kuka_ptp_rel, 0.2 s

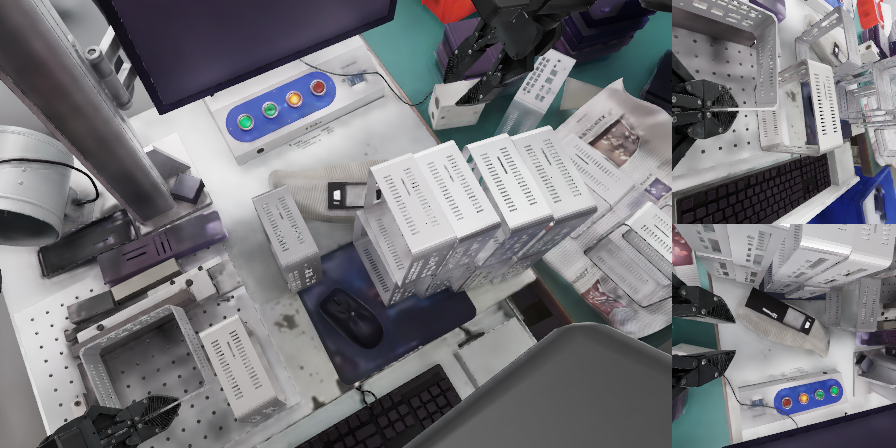R joints 34 -111 -22 -104 -44 13 51, 472 -329 218, 16 37 -92, 99 -10 14, 35. L joints 25 76 -7 -109 19 -12 -47, 295 239 72, 10 -74 -67, -99 1 -15, 3. Camera 157 50 811, 33 -19 -93, -49 -87 0

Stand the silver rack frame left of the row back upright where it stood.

R: GRIP(33.7)
L: PTP_REL {A1 8.52, A2 0.38, A3 5.65, A4 2.42, A5 -4.75, A6 -10.28, A7 7.92}
L: GRIP(0.0)
